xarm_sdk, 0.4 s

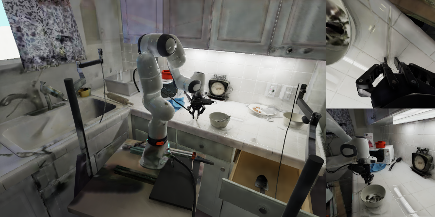R 332 -185 19, 1 1 -100, -35 94 0, 28. Camera -877 -304 676, 86 26 -44, 29 -96 0
arm.set_servo_cartesian([332.3, -185.0, 19.4, 179.7, 0.8, -159.8])
arm.set_gripper_position(273)

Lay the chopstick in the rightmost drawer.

arm.set_servo_cartesian([333.0, -187.1, 9.8, 179.8, 0.3, -158.6])
arm.set_gripper_position(246)
